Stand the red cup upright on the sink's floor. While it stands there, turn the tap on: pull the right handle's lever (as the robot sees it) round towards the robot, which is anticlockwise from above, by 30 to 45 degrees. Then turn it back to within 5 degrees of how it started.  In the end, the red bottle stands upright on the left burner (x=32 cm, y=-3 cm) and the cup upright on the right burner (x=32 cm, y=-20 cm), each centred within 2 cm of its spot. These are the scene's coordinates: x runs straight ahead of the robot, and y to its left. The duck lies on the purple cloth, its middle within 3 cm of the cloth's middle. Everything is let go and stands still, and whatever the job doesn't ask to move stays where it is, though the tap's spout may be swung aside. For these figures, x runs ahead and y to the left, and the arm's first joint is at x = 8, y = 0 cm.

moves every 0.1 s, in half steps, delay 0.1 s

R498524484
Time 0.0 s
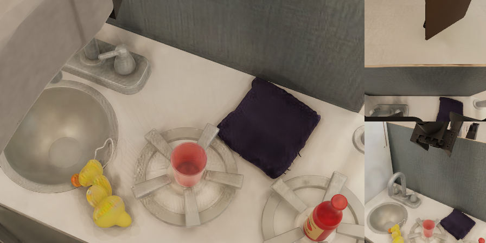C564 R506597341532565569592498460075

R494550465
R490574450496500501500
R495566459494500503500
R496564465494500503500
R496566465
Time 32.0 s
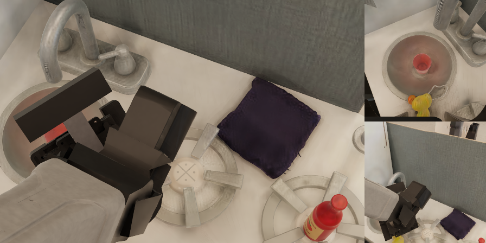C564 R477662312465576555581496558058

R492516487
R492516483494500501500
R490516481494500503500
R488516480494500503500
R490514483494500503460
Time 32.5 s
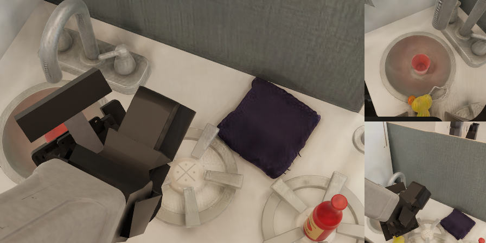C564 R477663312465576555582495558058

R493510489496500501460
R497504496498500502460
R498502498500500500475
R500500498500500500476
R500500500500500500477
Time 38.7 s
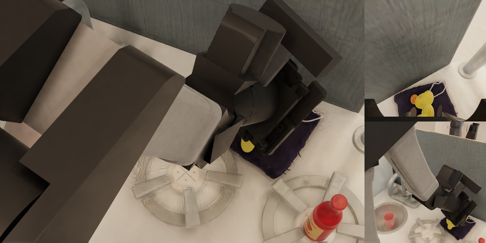C564 R531660331561567543559498420050

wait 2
R497454496
R491410493500498500500
R490368487500496500500
R488352482500494500500
R489382444493490505516
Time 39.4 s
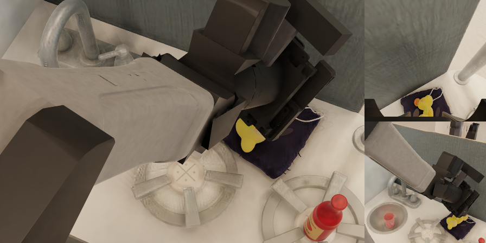C564 R531648332562565545560499420050

R486422403484488512516
R489462382480488516508
R488476388480484514500
R484476405484480512500
R481484441489480511500
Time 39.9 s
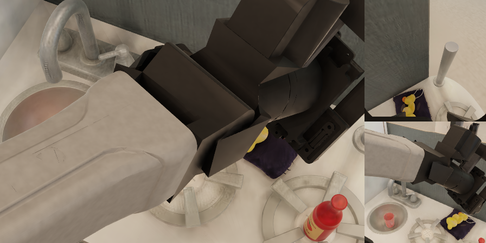C564 R534626317562564545559499419066

R487492444493480507500
R494504437495478507500
R500510423495480505500
R495510443496482503500
R487522462498480504500
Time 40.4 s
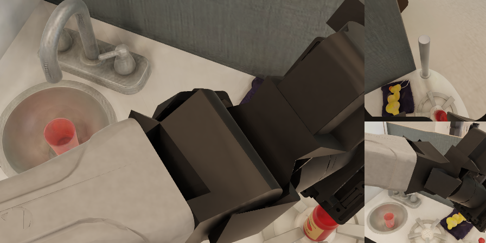C564 R538623302560566545561498421066

R483530472497480506500
R486536468497484506500
R490532470497486506500
R489528478499486504500
R490526483499488504500
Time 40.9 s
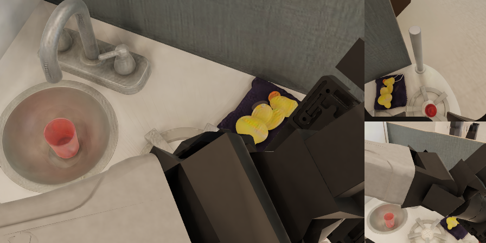C564 R538626297557567547565498424066

R488528484499488506500
R490526487499490504500
R492524485499490504500
R492524485499492504500
R491520491500492502500
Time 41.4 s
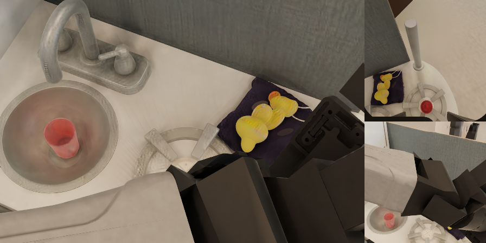C564 R539628293555568549567498426066

R489518494500492502500
R488516498502492502500
R492512499502494502500
R492512499
R492512499
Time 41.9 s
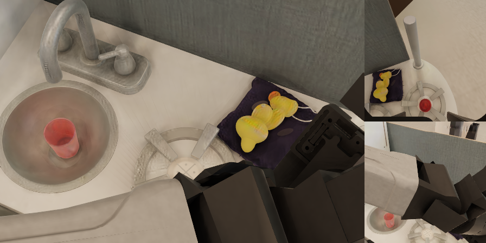C564 R539629292554568550568499427066

R492510499
R496506499
hold
hold
hold
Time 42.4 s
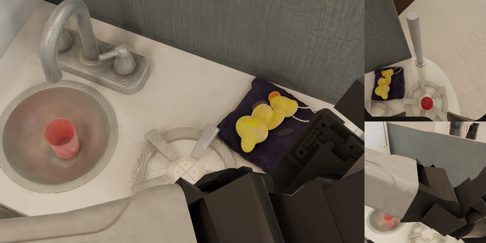C564 R538631292552568551570500429066

hold
R507524505500500500494
R513548510498500500494
R516568514
R520564515
R526538515499502492500
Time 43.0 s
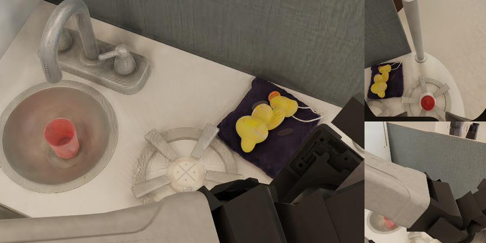C564 R538638293550570551570502429061

R530522514500504488500
R530514514502504486500
R527516512501504490500
R519518509501504494500
R517512508499504496500
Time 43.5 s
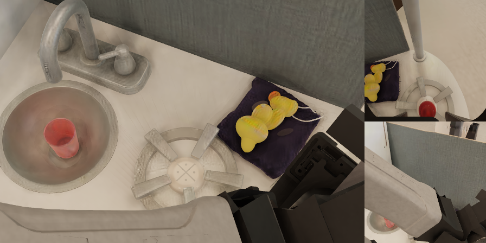C564 R540647295550569551571500430061

R515506506499504496500
R513506506501504496500
R511510506501506496500
R509514505
R507512505
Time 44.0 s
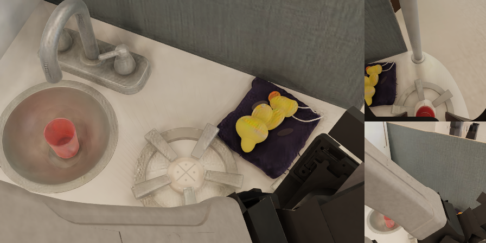C564 R542650295552568551571499430061

R507506505
R508500503
R506498503
hold
hold
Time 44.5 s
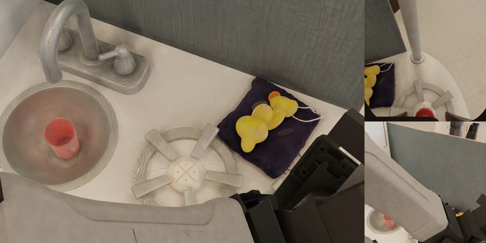C564 R543651296553568551571498430061

hold
R500500502498502502493
R500500500500502502493
R500500500500502502487
R500500500500500502487
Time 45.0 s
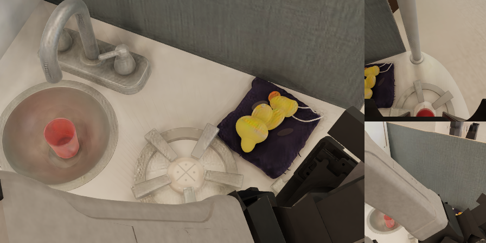C564 R543651296553568550570498429049

R500500500500500500487
R500498500500500500487
R502498500500500500487
R502498500500500500487
R502498500500500500487
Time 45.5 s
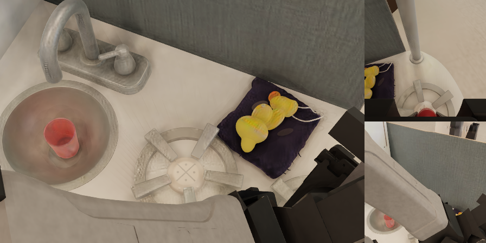C564 R543651296553568550570499428028

R502498500500498500493
R502498500500498500487
R502498500500498500493
R502498500500500500493
R500498502500500500493
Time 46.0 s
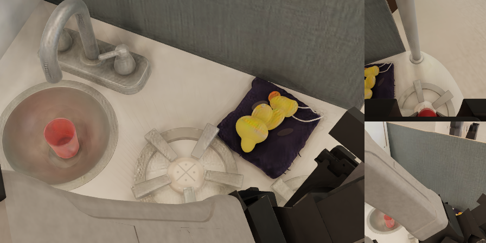C564 R543651296553568550570499428025

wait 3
R502484502
R503470504
R489446509500496498490
R472426511501494496490
R445444521500488498490
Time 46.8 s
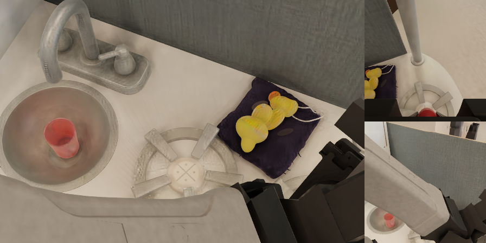C564 R543646297552568551570499429025

R424474526498486502490
R412506529495484507490
R404524526495486509490
R400530521495488509490
R407526520497490510490
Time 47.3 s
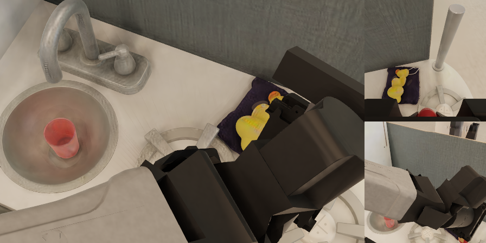C564 R530638305548566558579496439025

R413522521497490508490
R421520518497492506490
R428522515495494505490
R443522507495498505490
R458530501495502505490
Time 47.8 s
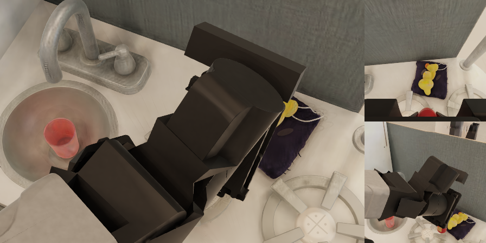C564 R514639312539567564587497451025

R468536496496504503490
R472538496498504504490
R478530499
R487520504502504498490
R491514507504502497490
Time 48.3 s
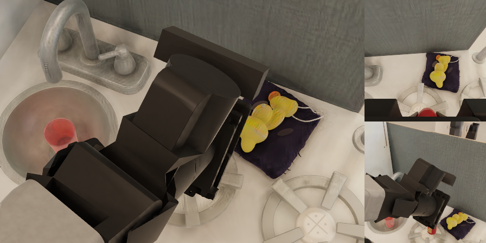C564 R507643313535570562588498452025

R493512507504502497490
R491516507
R491514507504502499490
R496512503
R502508502
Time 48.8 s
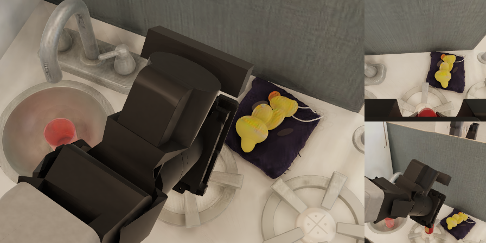C564 R505645314535570562589497454025

R502508500
R502510500
R500510500
R500508498
hold
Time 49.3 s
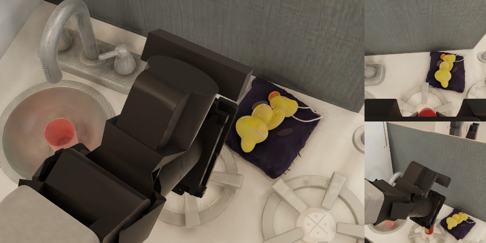C564 R505646314535570562588497453025

R502498502
R502496502
hold
hold
hold
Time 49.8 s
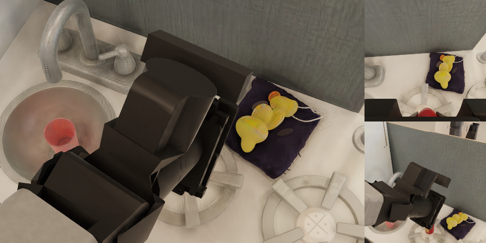C564 R505646315536568563588497452025

hold
R496510499
R494516501
R494516501
R498514504
R499512506
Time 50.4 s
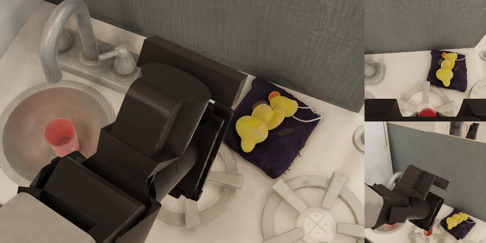C564 R504648314536569563588497453025

R499512506
R499514504
R502514502
R502508502
R501504504
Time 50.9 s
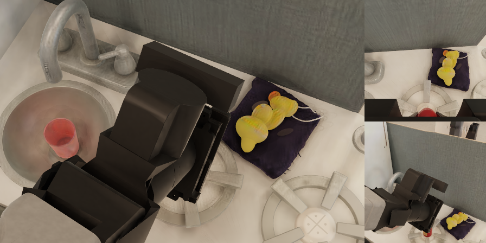C564 R503651314536569563588497452025

R501500504
hold
R500502500500500500535
R500502500500500500535
R500504500500500500527
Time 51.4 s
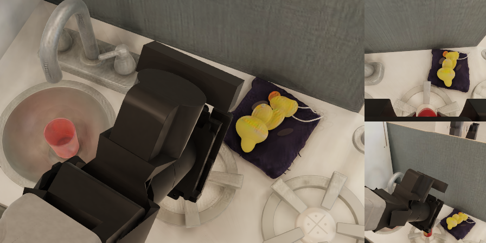C564 R504651315537568563588497452043

R500502500498500500505
hold
hold
hold
hold
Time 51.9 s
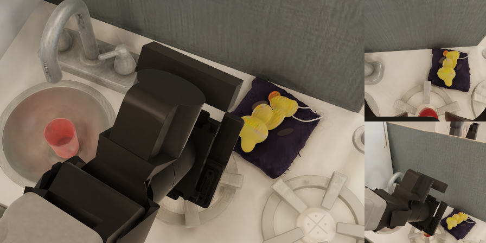C564 R504651315537569563588497452060

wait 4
R489488474
R478478449
R476480449
R462494435493498505500
R448510421485494510500
R451516429482494512500
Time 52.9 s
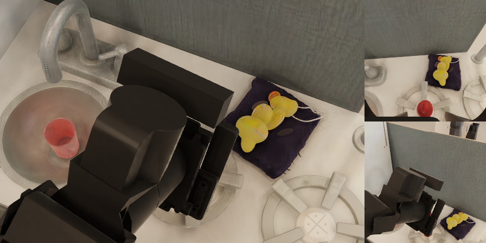C564 R502643310541562567587496450060

R438520464487492510500
R422532498484488512500
R413526519489488509500
R426520525494498503500
R442518527496510501500
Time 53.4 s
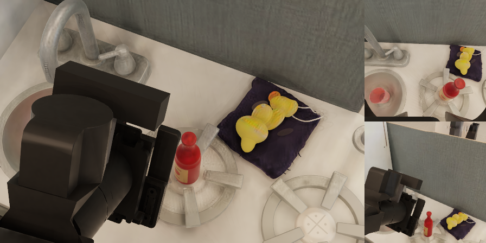C564 R486645309528567569594497465060

R447512535502514500500
R449502548510514499500
R446492560514512500500
R441484569518510502500
R439488581522508505500
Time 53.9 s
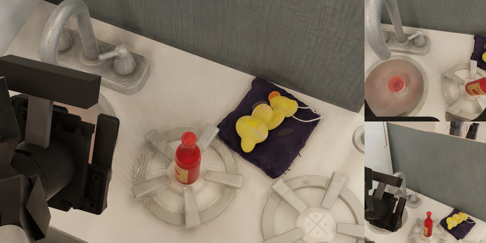C564 R472652312527573563595491470060

R439498585523506507500
R445506582523504507500
R459496565521504507500
R474496561521504509500
R485500556519504509500
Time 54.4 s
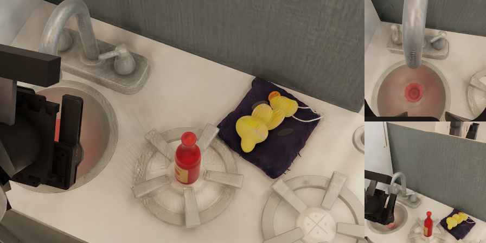C564 R464657320527572564595490470060

R492512549515504506500
R497514542511502506500
R498510534511500506500
R498510528510500503500
R497512520506498503500
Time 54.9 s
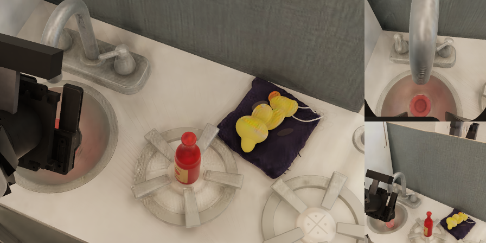C564 R462660327528569567594494467060

R500516514
R503516510
R503516510
R501514506
R499508504
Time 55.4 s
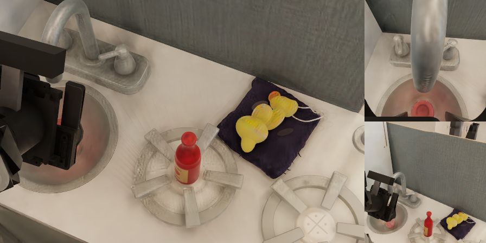C564 R462663329528568568594495466060

R500504502
hold
R500506498
R501506496
R501506496
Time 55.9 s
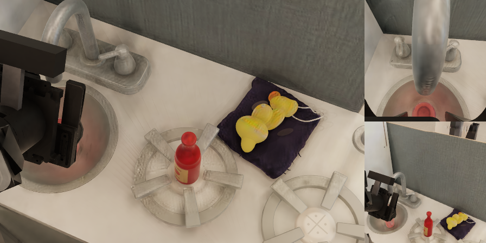C564 R462663330527567569594496467060

R501504496
hold
hold
hold
hold
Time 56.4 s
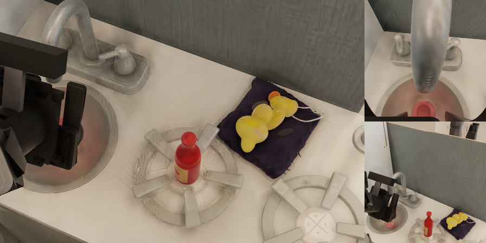C564 R462664330526568569595496468060

R499512504
R499524508500500502500
R499524508
R497518510
R492510515505500505500
R492510517507500505500
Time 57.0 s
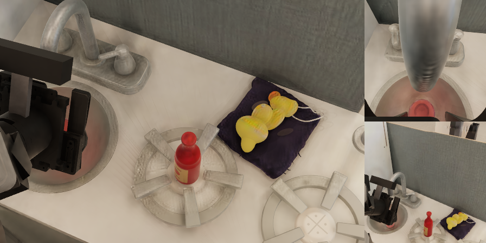C564 R463669330526569567595495468060

R492510513506502503500
R494510513506502503500
R494508513
R496508514
R496506512
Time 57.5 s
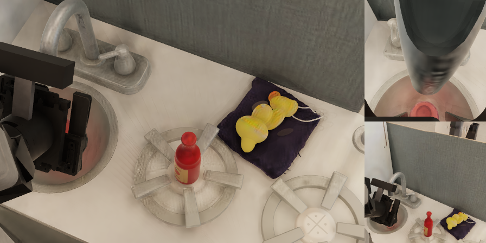C564 R462672330526569567595496468060

R497502510
R497498508
R499496508
R499496506
R499498504
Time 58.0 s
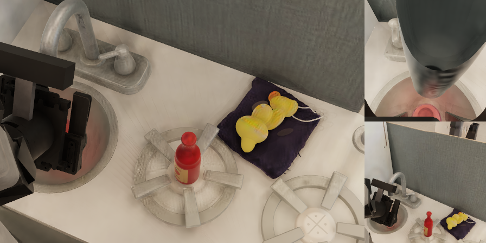C564 R462673332525568569595497468060

hold
R500500502500500500493
R500500502500500500493
R500500502500500500487
R500498502500500500487
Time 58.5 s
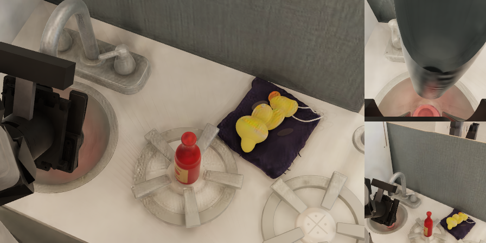C564 R462673332525568569595497468049

R500498502500500500487
R500498502500500500487
R500498502500500500493
R500498502500500500487
R500498502500500500493
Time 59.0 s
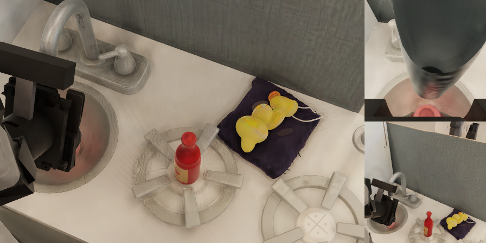C564 R462673332525568569595497468038

R500498502500500500493
R500498502500500500493
hold
hold
hold
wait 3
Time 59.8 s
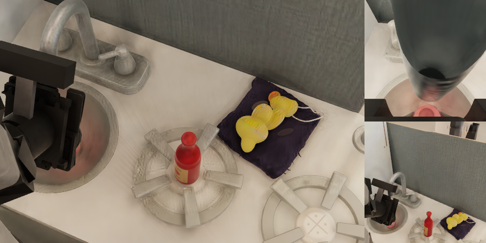C564 R462673332526568568595497468038

hold
R495464491
R490428481
R489400472
R493400459
R532430425487506492490
R568454398479508489490
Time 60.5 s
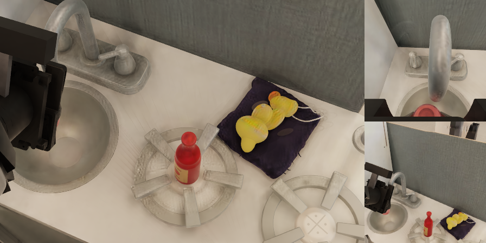C564 R458655333521563575595505469038

R587480390477510487490
R591500393475510487490
R580520395472504486490
R578530399469502488490
R574528409473502490490
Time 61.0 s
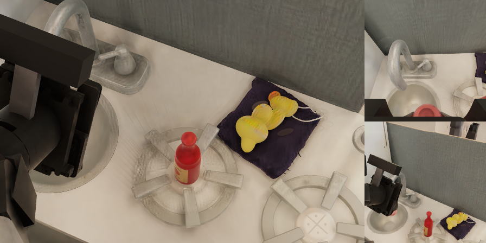C564 R472640319528561574592505461038

R571528416475502493490
R569532422476502495490
R566534430476502497490
R561536437478502501490
R555536447481498504490
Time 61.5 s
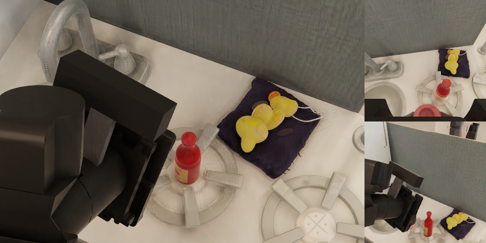C564 R491638306541563566584501446038

R554532457487496504490
R553526466492496503490
R555524479494494503490
R562518490498494502490
R575508496502496498490
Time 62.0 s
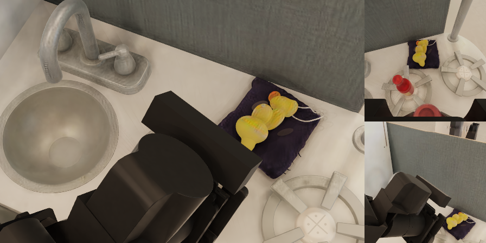C564 R505642295547570554575500434037

R586496507505496493490
R599486517508496487490
R608476524508498483490
R617472527509500479490
R615474527507502481490
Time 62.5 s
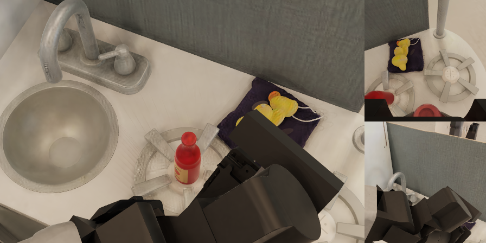C564 R519646293544574550571504430037

R610474526507502481490
R588478521506502483490
R568494519506500485490
R551508515504500488490
R541518513503500490490
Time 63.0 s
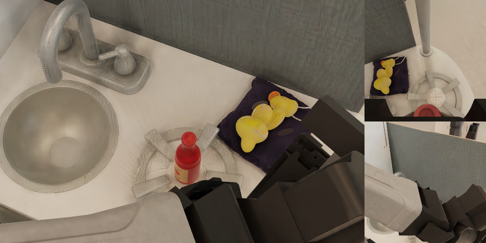C564 R533645295549571550570502428037

R537516511503500490490
R535512511503500490490
R529512508501500492490
R523514507501500494490
R524514505501500494490
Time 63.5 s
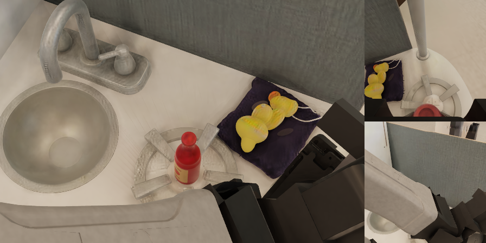C564 R538648297550571550569502428037

R524514505501500494490
R520512505
R516506504
R514502504501500494490
R510504501
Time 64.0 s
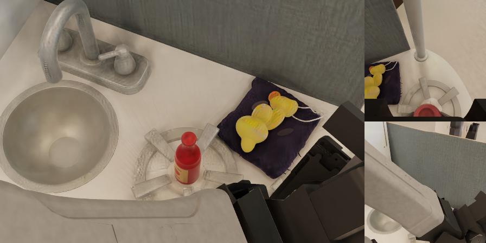C564 R540650297551570550569501428037

R508504501
R508506501
R504506501
R502506498
R500504498
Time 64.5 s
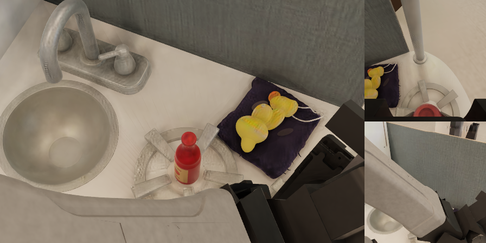C564 R541650298552569551569501428037

R496506498
R494506497
R494506497
R494506497
R496504498
